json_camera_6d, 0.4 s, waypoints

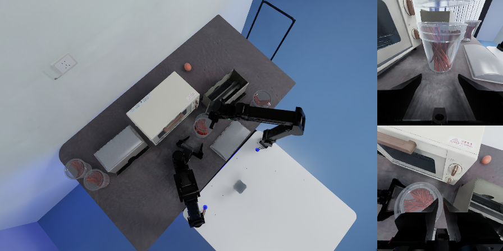R 109 -65 1210, -52 -4 85, 41 -89 21, 11. L 39 94 1309, 49 -69 53, 86 49 -15, 87. Camera 1314, 0 -26 -96
{"right": {"position": [0.109, -0.065, 1.210], "rotation": [-0.750, -0.454, -0.482, 0.406, -0.890, 0.206], "gripper": 0.011}, "left": {"position": [0.039, 0.094, 1.309], "rotation": [0.156, -0.529, -0.834, 0.859, 0.489, -0.150], "gripper": 0.087}}

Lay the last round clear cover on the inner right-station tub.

{"right": {"position": [0.102, -0.057, 1.205], "rotation": [-0.705, -0.471, -0.530, 0.408, -0.881, 0.240], "gripper": 0.000}, "left": {"position": [0.039, 0.094, 1.309], "rotation": [0.156, -0.534, -0.831, 0.863, 0.483, -0.149], "gripper": 0.088}}
